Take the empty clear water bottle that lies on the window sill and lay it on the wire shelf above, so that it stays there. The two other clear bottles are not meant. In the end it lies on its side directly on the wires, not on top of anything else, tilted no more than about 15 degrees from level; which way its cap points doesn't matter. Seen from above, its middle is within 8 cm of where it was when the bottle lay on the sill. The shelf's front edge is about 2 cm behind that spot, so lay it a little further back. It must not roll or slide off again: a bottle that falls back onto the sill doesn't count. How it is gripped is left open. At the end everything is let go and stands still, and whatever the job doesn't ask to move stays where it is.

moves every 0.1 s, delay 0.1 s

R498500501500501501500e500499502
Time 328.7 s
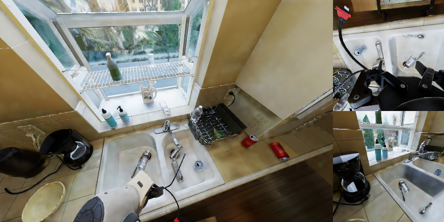C548 R477653256520596518403522489088e506590131

R493499504499505505500e499495507
R485498510498510511500e498490515
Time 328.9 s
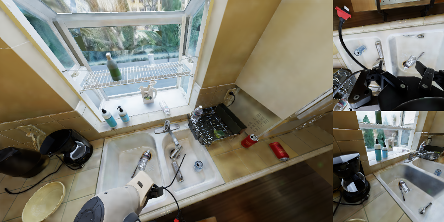C548 R477653256519597518403521491088e506590132

R478496518497514515500e496484524
R474494524496519519500e495481532
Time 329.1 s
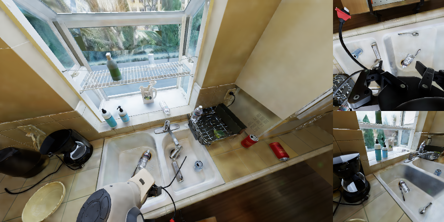C548 R474653257514598516401515496088e506589133

R470492530494524522500e495480537
R471488538493528525500e495480544
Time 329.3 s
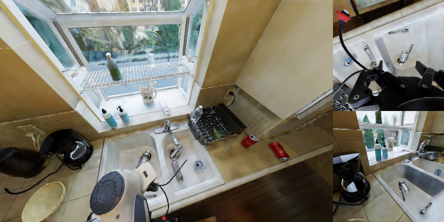C548 R467652264499599511401497515088e505584142

R472486548491532526500e495481551
R476484557489535527500e496483556
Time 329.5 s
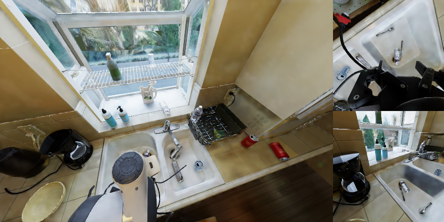C548 R461649272482598508410480538088e504580151

R482484566486538528500e497486561
R491484575484540528500e499491564
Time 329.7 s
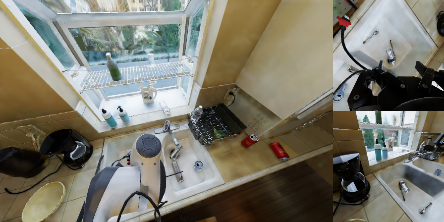C548 R457646285464593507429468563088e503577162

R502487582483542528500e500496565
R513490588482543528500e501501564
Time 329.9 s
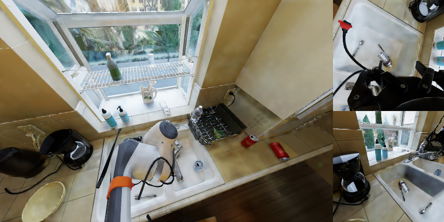C548 R456643301448585510460466585088e503575176

R525495590482543527500e503507564
R536500590481541527500e505512563
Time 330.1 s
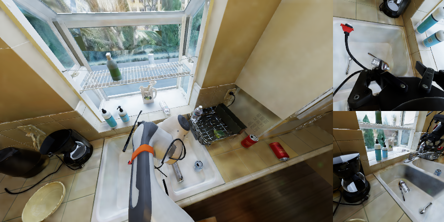C548 R460642320436575518498474597088e503576189

R545505587482539526500e506516560
R552510582483537525500e507520556
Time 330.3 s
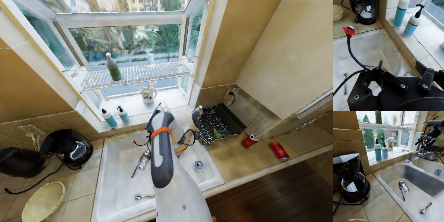C548 R469643338429565529532491595088e504579202

R557515574484535523500e508523551
R556517565485532522500e508524546
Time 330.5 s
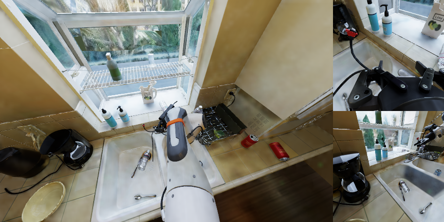C548 R481646355428556541556511582088e506583213

R555519556487528520500e508525540
R552519547490524518500e508524535
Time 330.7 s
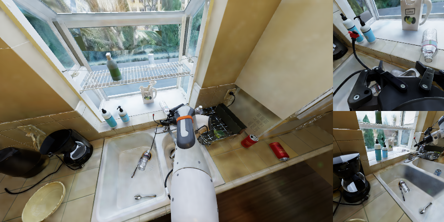C548 R490649365430551550568526569088e507587220

R546517538492521515500e507522528
R537514529494516512500e505518521
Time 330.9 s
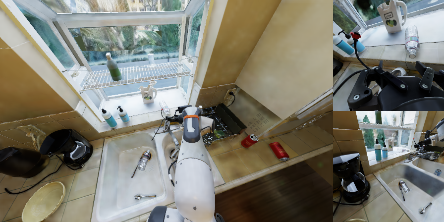C548 R502654375434547558575541552088e509592228

R526509520495511509500e503513515
R515505511497506505500e502508509
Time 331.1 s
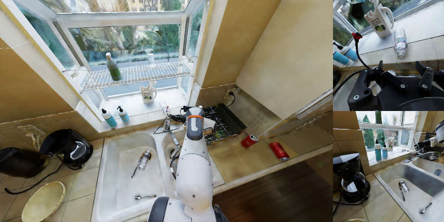C548 R511658382438543565576552538088e511596233

R505501504e501502503
R500498501
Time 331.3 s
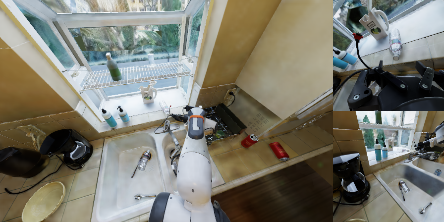C548 R514659383439543566576555535088e511598235

hold
hold
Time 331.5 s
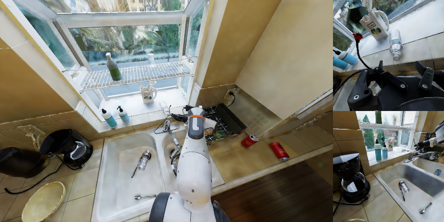C548 R514659384439543567576555535088e511598235

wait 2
R492507510501501500479
R483515520501501499479
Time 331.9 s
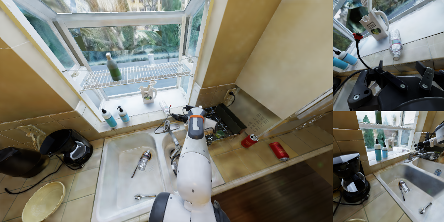C548 R514659384439543567576555535086e511598235

R481518523501501499482
R484516520500501499471
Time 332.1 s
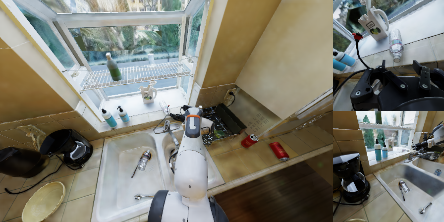C548 R509663388440543567577554535071e510601238

R489510514500501500479
R489511512501500500481
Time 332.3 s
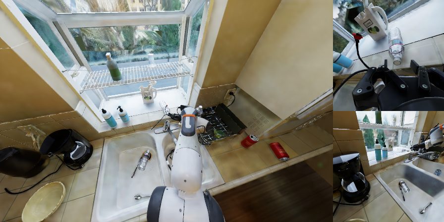C548 R507666392440543567577554534060e509604241

R489512511501500500490
R494507507
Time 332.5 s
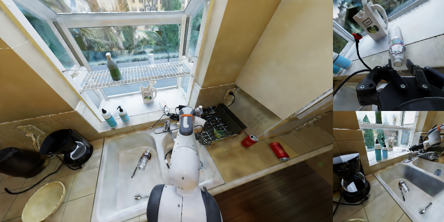C548 R504668393440543567577554534046e508605242

R496503504
R495503503
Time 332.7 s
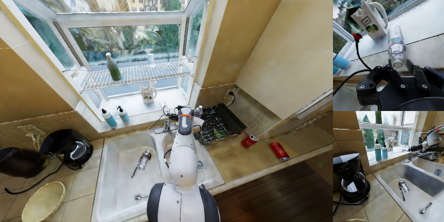C548 R503670395440543568577553534046e508607243

R494507504
R495507505
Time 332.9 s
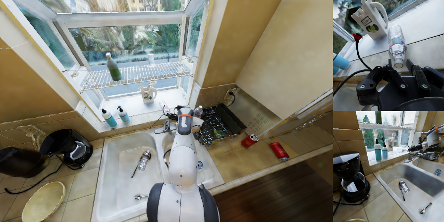C548 R502671395440543568577554534046e508608244

R496505504
R496504503
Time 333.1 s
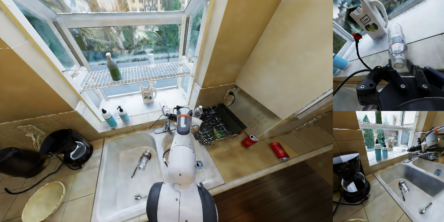C548 R501672396440543568577554534046e507609245

R497503502500501500460
R498503501500501500460
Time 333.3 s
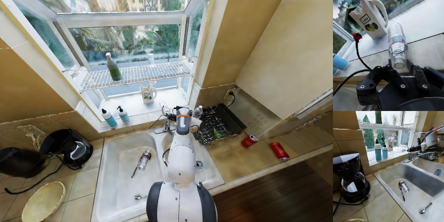C548 R500673396440543568577554534044e507609245

R499502500500500500460
R499501500500500500467
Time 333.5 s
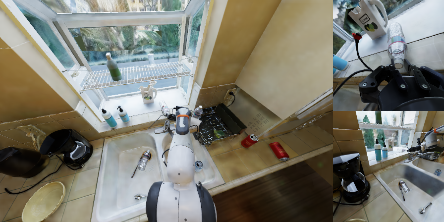C548 R500673397441543568577554534032e507609245

R500501500501500500469
R500501500501500500469
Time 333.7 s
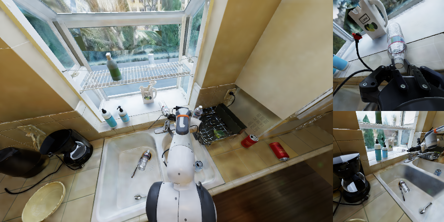C548 R500673397441543568577554534031e507609245

R500485497500500500469
R500468493
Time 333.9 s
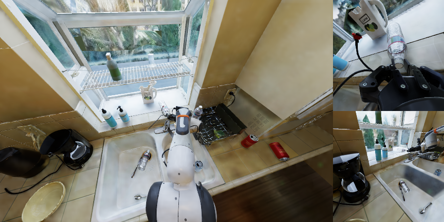C548 R500673397441543568577553534031e507609245

R499453484500500499490
R499452476501501499490
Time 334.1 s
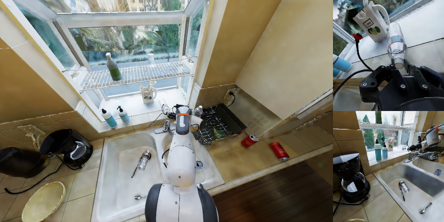C548 R500664395441542569578553534031e506605242

R499456471501502499490
R499455471501503498490
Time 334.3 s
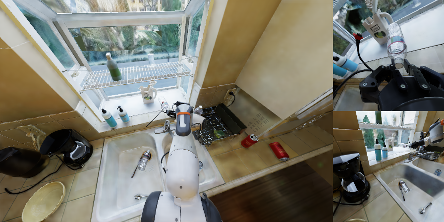C548 R500656392441542569578553534031e506600237

R498454471502503498490
R498455472502504498490
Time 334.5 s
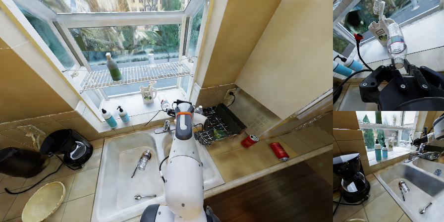C548 R499644385444542571579551533031e505592228

R499456473503504498490
R499454475503504497490
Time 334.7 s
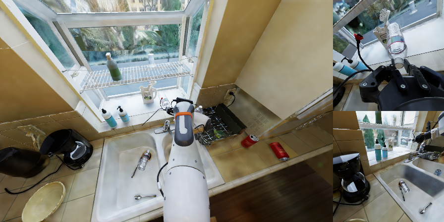C548 R499636381446541573581550532031e504587222

R499451479503504498490
R499451482502505498490
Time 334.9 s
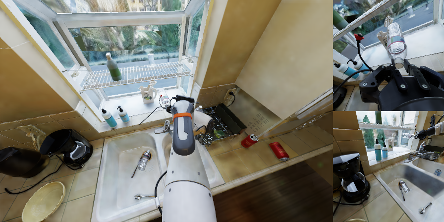C548 R499623375449539577583547531031e504583213

R500450486502504498490
R499450488502504497490
